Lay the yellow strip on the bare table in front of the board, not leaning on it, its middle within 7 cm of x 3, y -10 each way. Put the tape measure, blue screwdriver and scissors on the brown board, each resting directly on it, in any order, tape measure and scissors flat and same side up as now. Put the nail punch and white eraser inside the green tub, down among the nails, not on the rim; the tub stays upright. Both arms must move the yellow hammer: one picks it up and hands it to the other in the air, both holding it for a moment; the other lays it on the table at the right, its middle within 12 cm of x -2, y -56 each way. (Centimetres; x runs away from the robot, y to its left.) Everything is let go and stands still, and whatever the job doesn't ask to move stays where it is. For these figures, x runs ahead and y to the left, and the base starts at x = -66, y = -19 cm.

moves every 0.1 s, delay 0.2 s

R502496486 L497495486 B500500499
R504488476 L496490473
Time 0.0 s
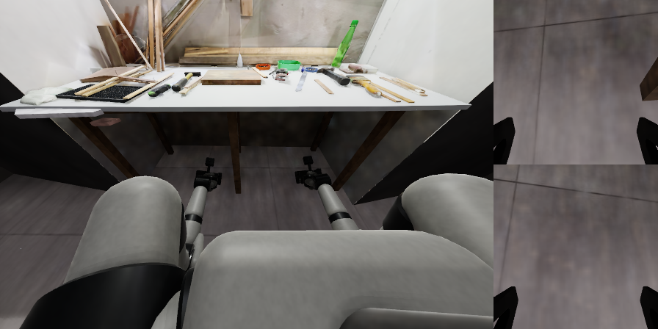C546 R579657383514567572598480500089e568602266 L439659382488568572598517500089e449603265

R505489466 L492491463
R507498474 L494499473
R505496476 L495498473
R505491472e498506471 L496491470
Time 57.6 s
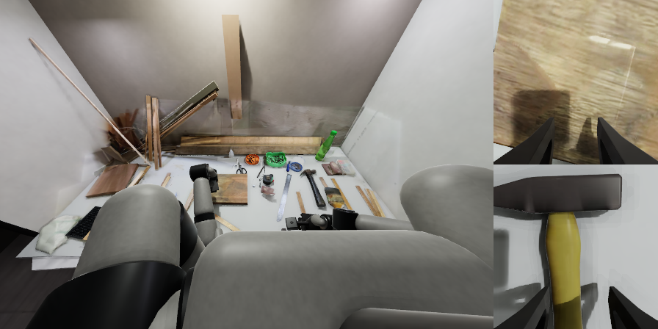C545 R561661300479598499500501600042e621558257 L452655350489594531596502527030e477607262

R507483510499517501500
R505489511500516501500e499491507
R504493513500516501505e498494509
R505494515500516501505
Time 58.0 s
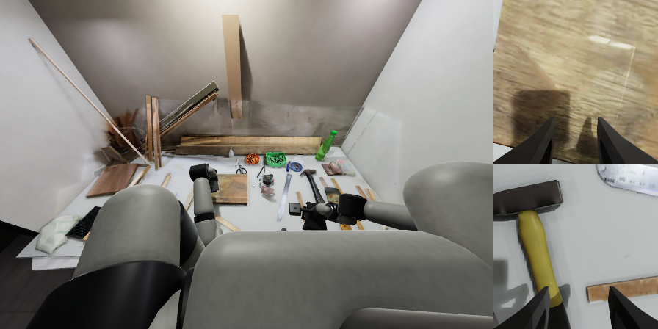C545 R563651307479597506519498598042e623551258 L452655350489594531596502527030e477607262

R504495516501515503506
R503495514500515503500
R504498511499515504500
R502498511499514505500
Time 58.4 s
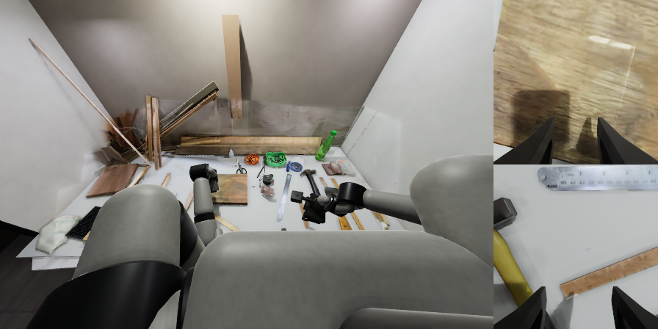C545 R565647317479597515540494592048e623550261 L452655350489594531596502527030e477607262

R503498512500514505500e499497504
R501499510500514506500e499498504
R501497511501514507506
R502493519503514507506
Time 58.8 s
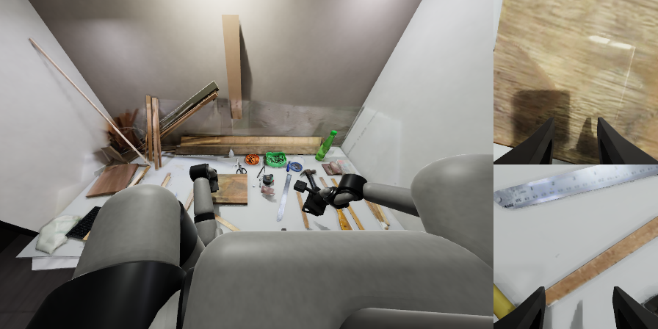C545 R567645324479595521558495581049e622551262 L452655350489594531596502527030e477607262

R503497514501515507506
R502499512501515507500
R499501505501508505500
R499503502500508505500
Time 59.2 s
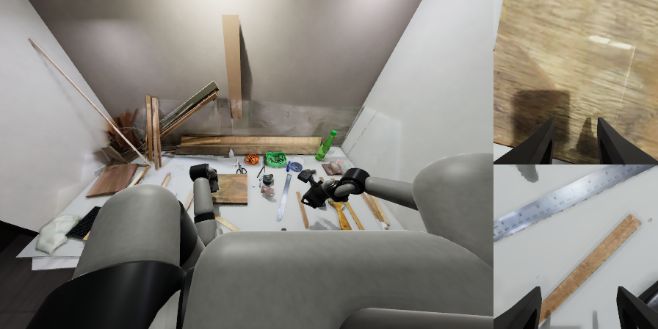C545 R569641334477592531573496568055e622551263 L452655350489594531596502527030e477607262

R500502503501510506500
R501501505501510505500
R500503500499506503500
R500503499499506503500
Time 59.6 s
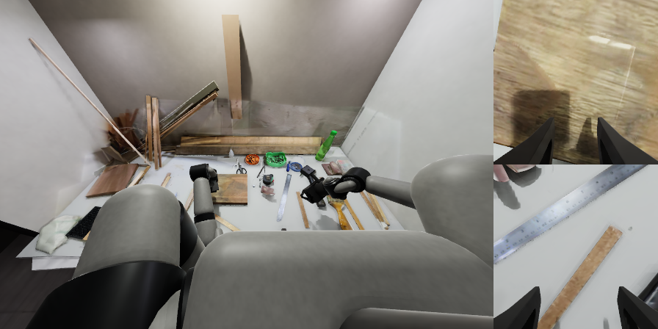C545 R570640338476589538581497558056e622552263 L452655350489594531596502527030e477607262

R498502500500506504500
R499503501501507503500
R500504500500507503500
R498503499500507504500
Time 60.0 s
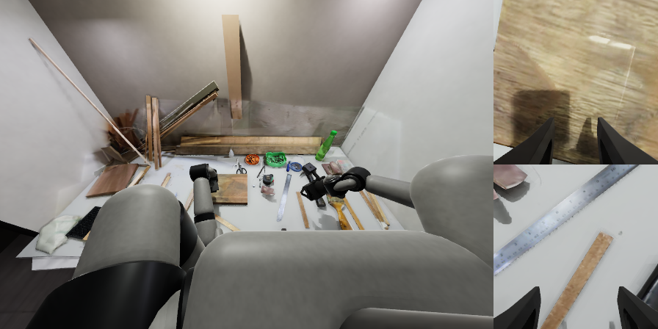C545 R571638341477588542586497551056e622553263 L452655350489594531596502527030e477607262

R499503500500506503500
R498504497499503502500
R498505494498501502500
R498505493498501502500
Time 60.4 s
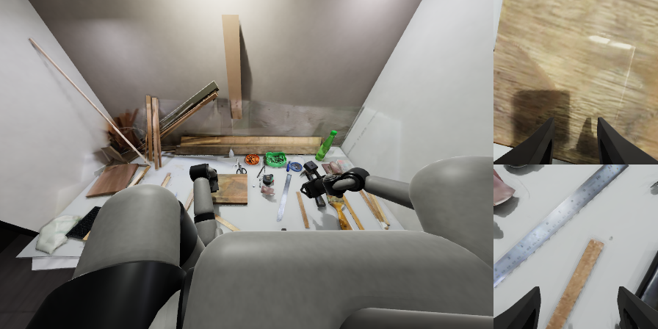C545 R571638344479586546589498545056e622554263 L452655350489594531596502527030e477607262

R497505493498501502500
R498505493498500502500
R498505493
R498504494
R498502496
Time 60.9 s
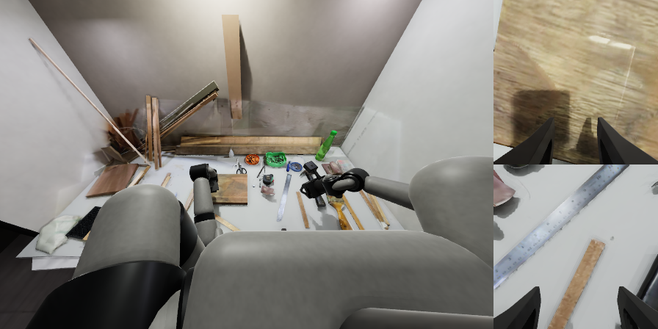C545 R571638343479586546590498544056e622554263 L452655350489594531596502527030e477607262

R499501498
hold
hold
hold
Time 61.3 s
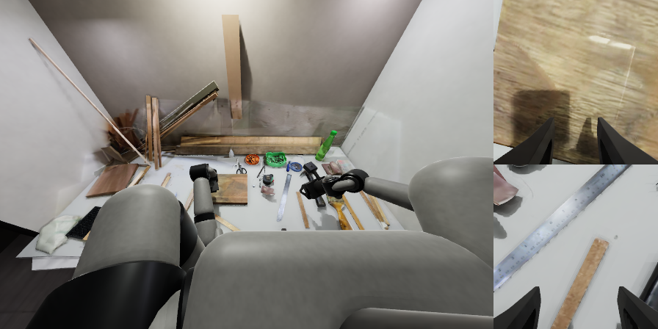C545 R570639343478586546590500544056e622555263 L452655350489594531596502527030e477607262

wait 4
B503495500
B505491500
B506486500
B508483500
R501498501 B508482500
R501498501 B508482500
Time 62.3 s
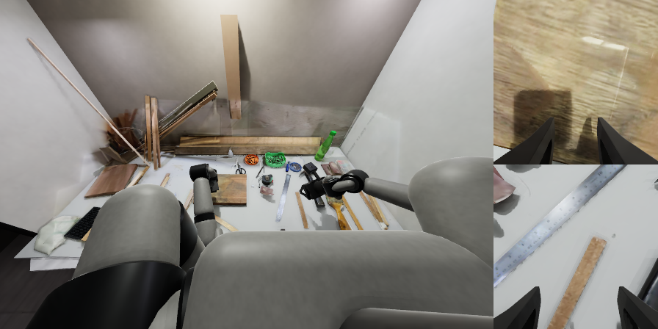C546 R573645346478586546590500543056e623560265 L455660355490594532597502526030e478612267

R500498501 B508482500
R500498501 B508482500
B508482500
R500498501 B508482500
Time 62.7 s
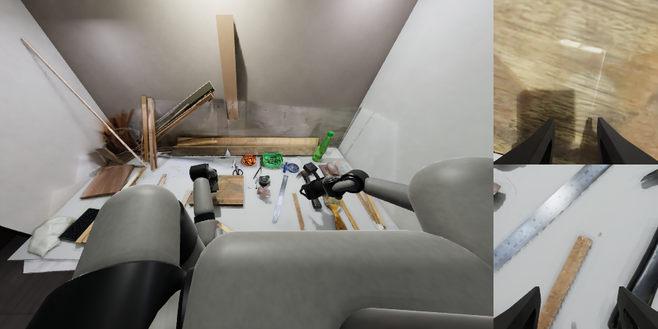C546 R569639345478586546590500543056e620554265 L451654354490594532596502526030e474606266

B508482500
B508482500
B508482500
B508482500
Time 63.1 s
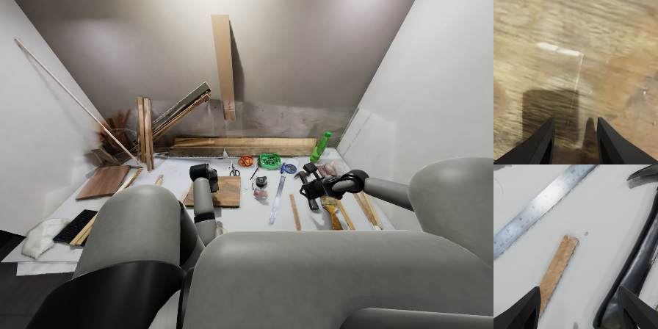C545 R568640344479586546591500542056e617556262 L450656355490594532597502524030e472608266

B508482500
B508482500
B508482500
B508482500
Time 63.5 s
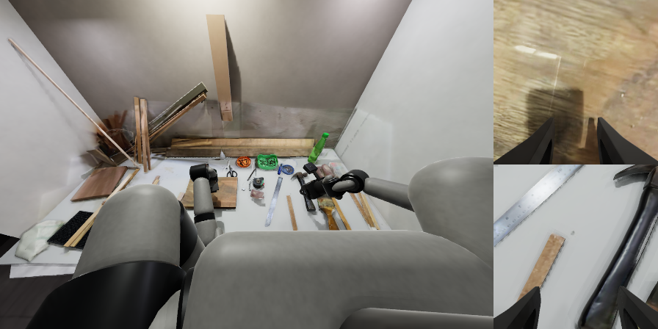C546 R570643345478586546590500543056e621558265 L452658354490594532596502526030e476610265

B507482500
B507482500
B508482500
B508482500
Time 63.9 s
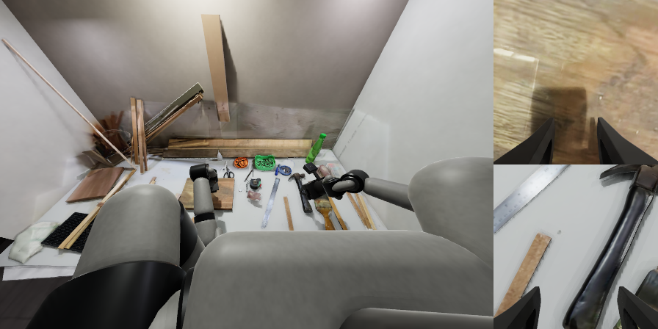C545 R570640346478586545590500544056e621555266 L452655354490594532596502527030e476607266

B508482500
B508482500
B508482500
B508482500
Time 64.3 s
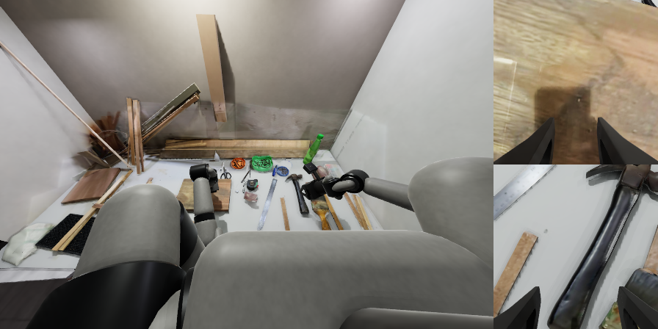C546 R568640344478586545590500544056e619555263 L450655351490594532596502527030e474607263

B508482500
B508482500
B508482500
B508482500
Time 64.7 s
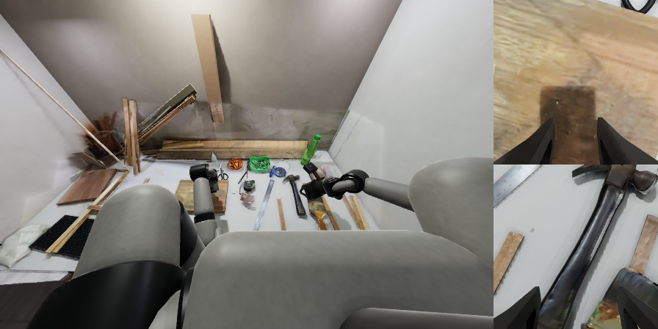C545 R569640345479586546591500542056e618556264 L451656355490594532597502525030e473608266

B511486500
B514490500
B517493500
B519496500
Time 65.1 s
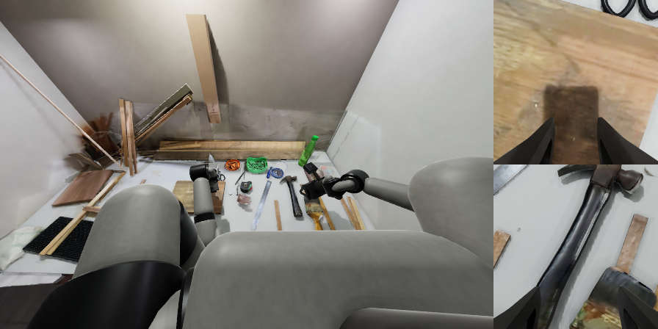C546 R569641343478586546590500543056e618557262 L451657352490594532597502526030e473609264

B520496500
B520497500
B520496500
B520497500
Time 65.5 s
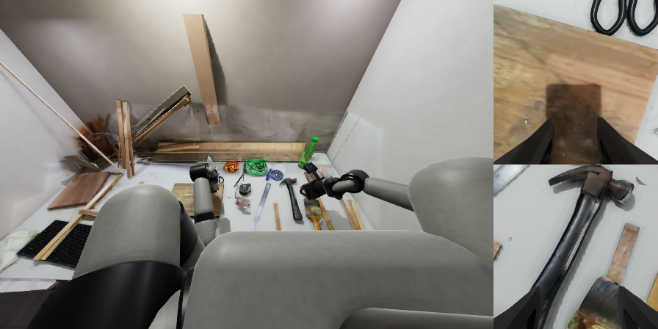C546 R565643344478586546590500543056e615558263 L447658353490594532597502526030e470610265

B520496500
B520497500
B520496500
B520496500
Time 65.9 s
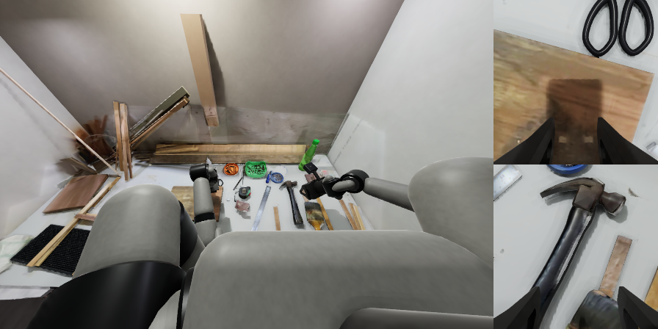C546 R570640344478586546590500543056e619555263 L451655353490594532597502526030e474607265

B519496500
B519497500
B519497500
B520497500
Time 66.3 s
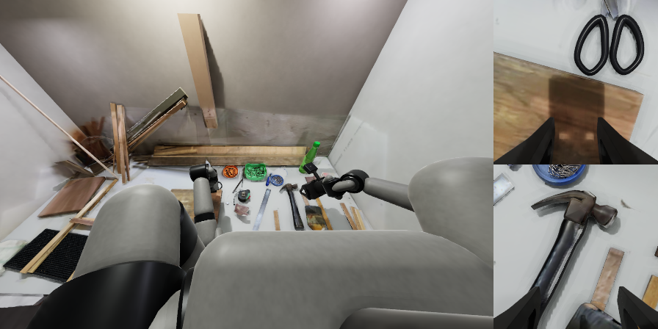C546 R571636343479586546591500542056e620551262 L453651354490594532597502525030e475603265

B520497500
B520496500
B520496500
B520496500
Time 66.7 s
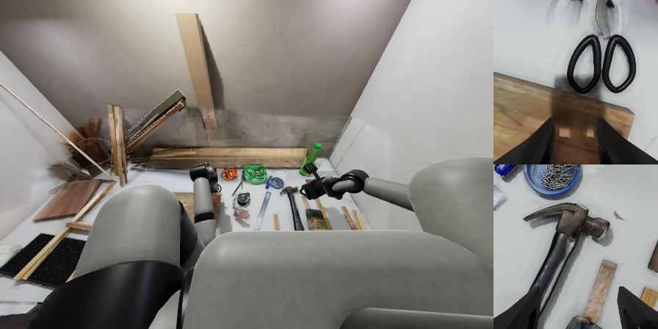C546 R570644343478586546590500543056e620559262 L452659352490594532597502526030e475611264

B520496500
B520497500
B520497500
B520497500
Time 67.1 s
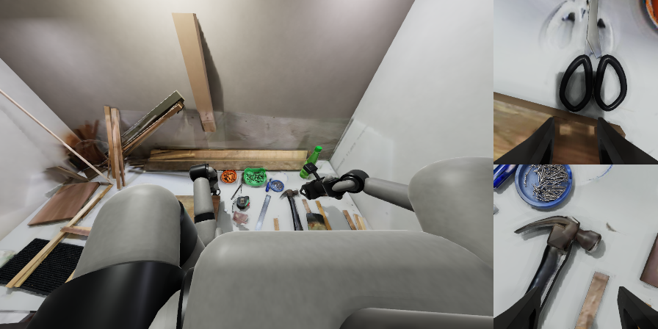C547 R571644341478586546591500542056e621559260 L453659351490594532597502525030e476611263

B515497500
B510498500
B505498500
hold
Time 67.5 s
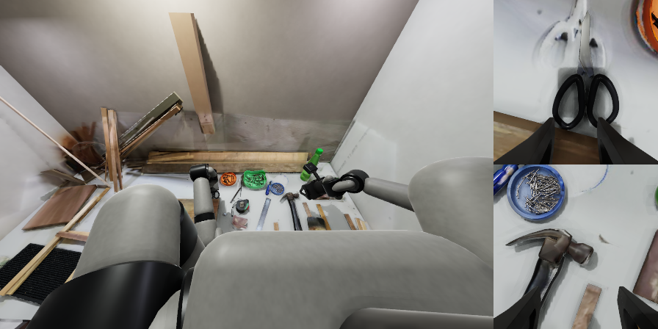C546 R569642341479586546591500542056e619558259 L451658351490594532597502525030e474610262

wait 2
L501502500
L501505500499500499500
L502505500
L502505500
L502505501500501499500
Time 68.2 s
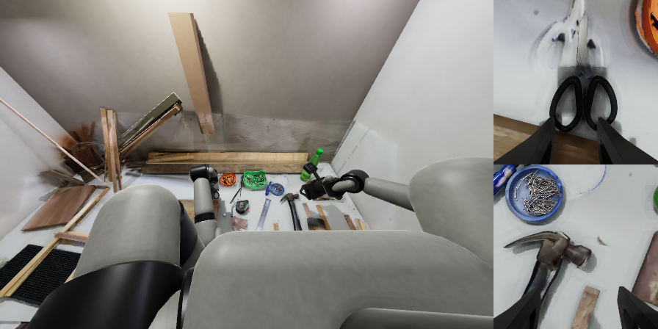C546 R569642340479586546591500542056e619558259 L452659350491595530597502525030e474610262

L502505501
L502506501
L502506501
L502505501
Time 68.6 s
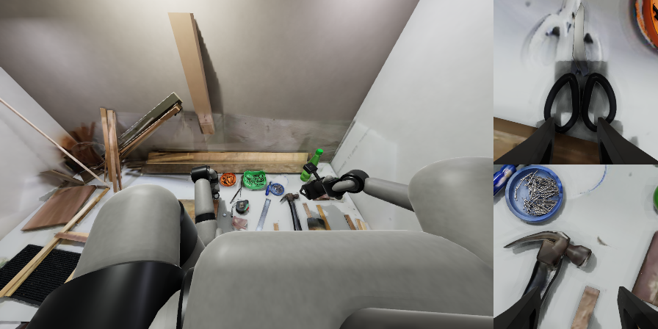C546 R569642340479586546591500542056e619558259 L452661350492595530597501524030e474610262

L502506500499501500500
L501508499
L501506501
L500504502
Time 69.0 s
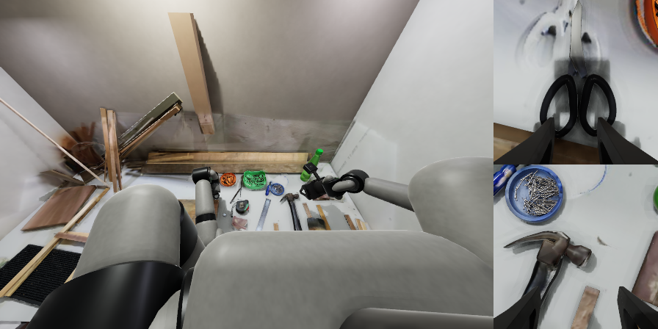C546 R569642340479586546591500542056e619558259 L453663350492595529597501524030e474610262

L500506502
L500505502500501499500
L500505502
L499505503e505498504
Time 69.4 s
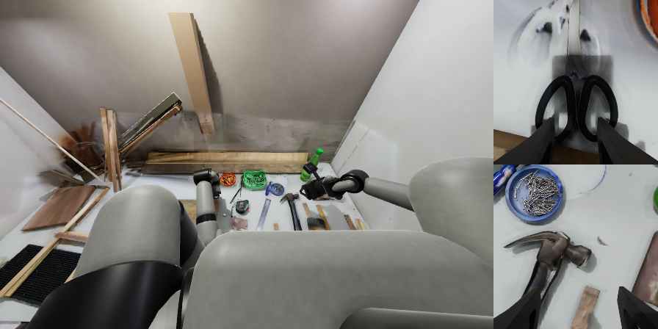C546 R569642340479586546591500542056e619558259 L454666350493595529597500524030e474610262

L498503505e506498504
L501503505
L501504505
L500504505
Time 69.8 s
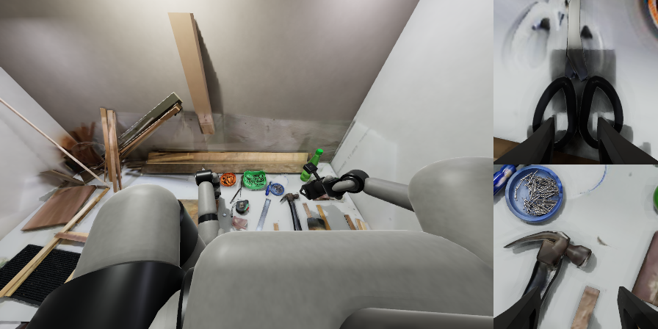C546 R569642340479586546591500542056e619558259 L453669350493596528597501523030e475609263

L499502504
L498500503
L498500503
L498501503
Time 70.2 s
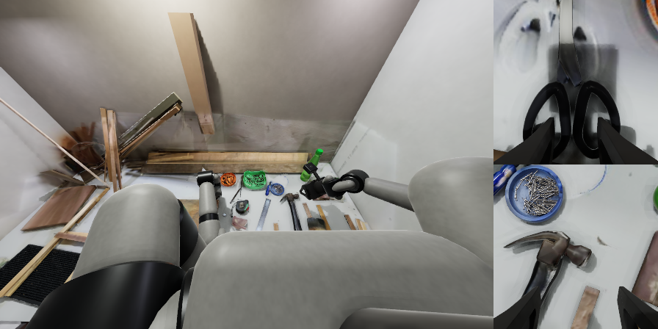C546 R569642340479586546591500542056e619558259 L454671351493596528598500522030e475609263

L498502502
L500500500
hold
hold
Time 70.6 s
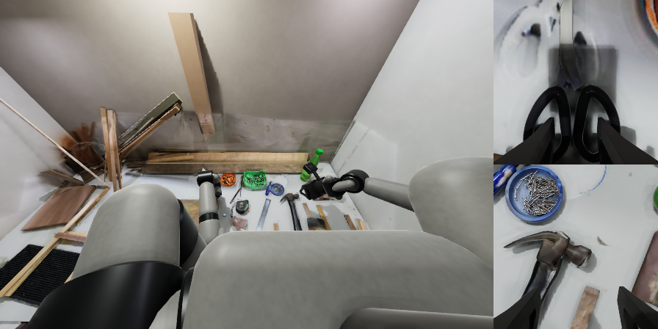C546 R569642340479586546591500542056e619558259 L454671351493596529598500522030e475609264

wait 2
L498500501500500501491
L497499501500500501491
L498499501500499501473
L498499500500499501478
L498499500500500501483
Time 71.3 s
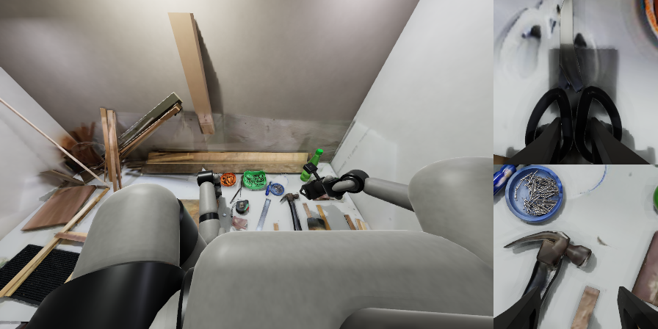C546 R569642340479586546591500542056e619558259 L454671352493595529597500522020e475609264

L498498500500500501483
L498498500500500501483
L498487500
L499476500
L498470501
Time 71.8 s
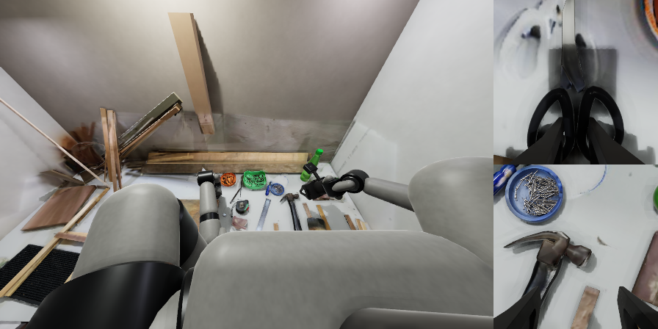C546 R569642340479586546591500542056e619558259 L454670352493595529597500523018e475609264

L500470501
L500480502
L500490502
L501498500
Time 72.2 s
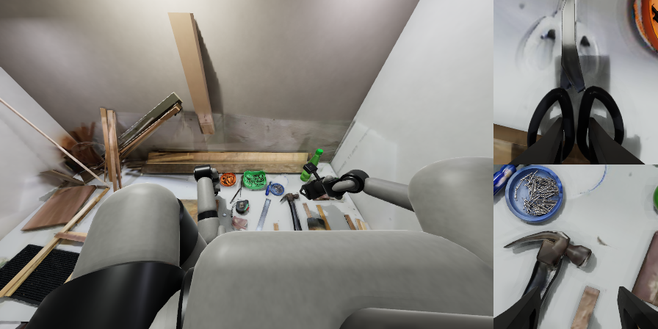C546 R569642340479586546591500542056e619558259 L453661351492595529597501524018e475609264

hold
hold
L501499499
hold
L502499500
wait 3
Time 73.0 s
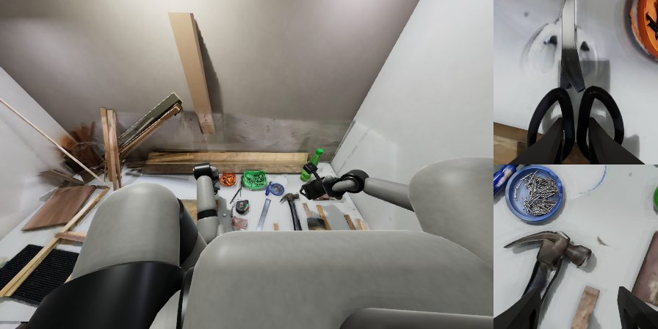C546 R569642340479586546591500542056e619558259 L453660352492595529597502523018e474609263

hold
L489497491503502499490
L477495482506504498490
L469496475507506499490
L476501480504503500490
L480499484502504500490
L478494484503506499490
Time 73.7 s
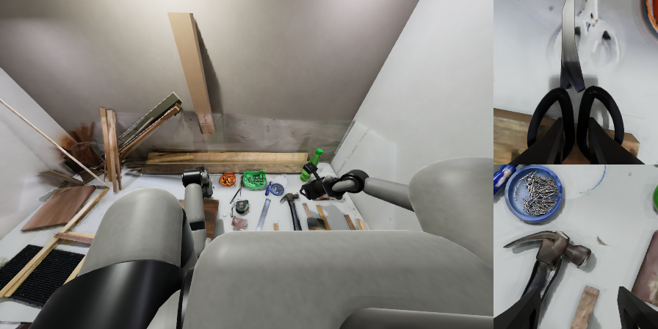C546 R569642341479586546591500542056e619558259 L445658345494593536598499518018e465611254

L469492480503507500490
L477498483501504501490
L482498484500505500490
L479494483500506500490
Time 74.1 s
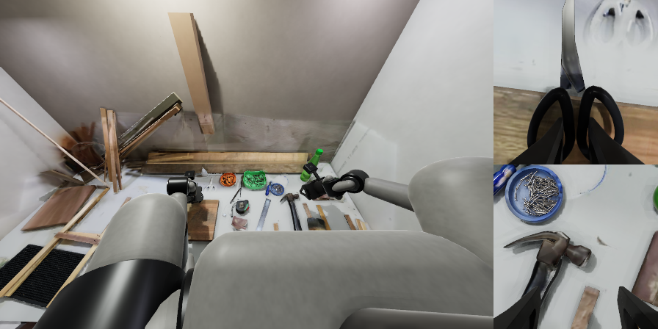C546 R569642340479586546591500542056e619558259 L435656339497592539599499511018e455610245

L467493477499506502490
L479496485500504501490
L483497485499505501490
L479495481498506501490e473483482
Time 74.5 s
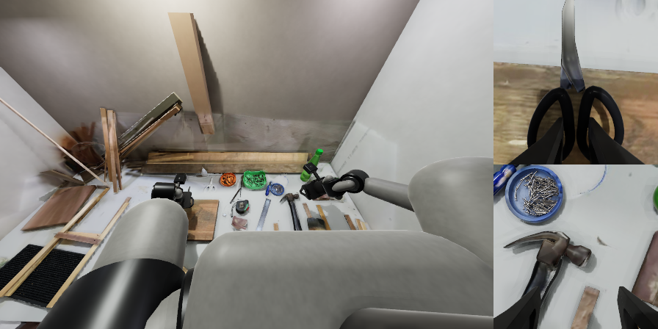C546 R569642340479586546591500542056e619558259 L426655332498593538600500505018e446607238

L469494476497506502490e468478479
L477496485498503503490
L482498485497504502490
L480499481496505502490
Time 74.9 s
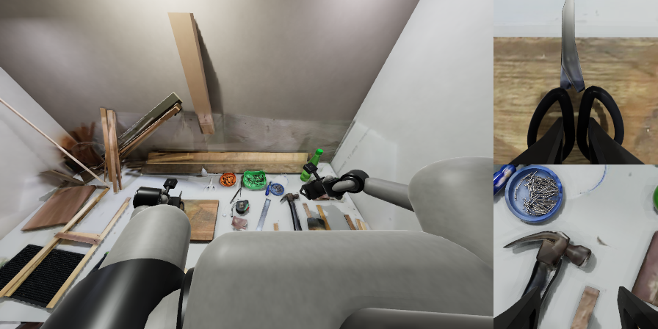C546 R569642340479586546591500542056e619558259 L417653325499593536600502499018e436601231

L471497477495505504490
L481498484497504502490
L490509490499504499490
L494516493500505497490
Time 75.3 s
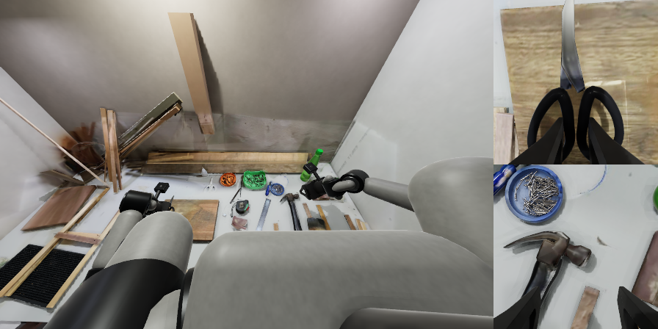C546 R569642340479586546591500542056e619558259 L409652318496595531600506493018e431596227

L494517492499504497490e492490495
L496513494499503497490e492491497
L493508497500503499490
L494506497
